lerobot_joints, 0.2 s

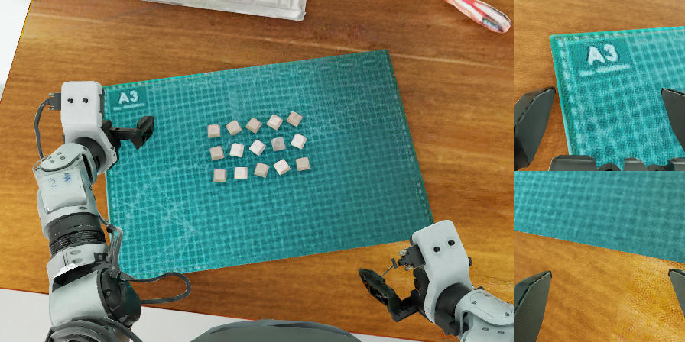R joints 0 -7 -10 -32 -19 61 60, 207 -157 42, 52 42 -74, 38 -89 -24, 82. L joints -55 17 36 53 20 30 -33, 412 216 19, 72 -21 -66, -9 -97 20, 82. Camera 109 19 753, 30 0 -96, 1 -100 0
{"right_j1.pos": 0.5, "right_j2.pos": -7.3, "right_j3.pos": -10.0, "right_j4.pos": -32.2, "right_j5.pos": -19.1, "right_j6.pos": 60.8, "right_j7.pos": 60.1, "right_grip.pos": 100, "left_j1.pos": -54.6, "left_j2.pos": 16.7, "left_j3.pos": 35.8, "left_j4.pos": 52.7, "left_j5.pos": 19.8, "left_j6.pos": 29.8, "left_j7.pos": -32.8, "left_grip.pos": 100}

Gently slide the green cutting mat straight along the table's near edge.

{"right_j1.pos": 0.5, "right_j2.pos": -7.3, "right_j3.pos": -10.0, "right_j4.pos": -32.2, "right_j5.pos": -19.1, "right_j6.pos": 60.8, "right_j7.pos": 60.1, "right_grip.pos": 100, "left_j1.pos": -55.0, "left_j2.pos": 16.4, "left_j3.pos": 36.1, "left_j4.pos": 54.1, "left_j5.pos": 19.4, "left_j6.pos": 29.5, "left_j7.pos": -33.1, "left_grip.pos": 100}
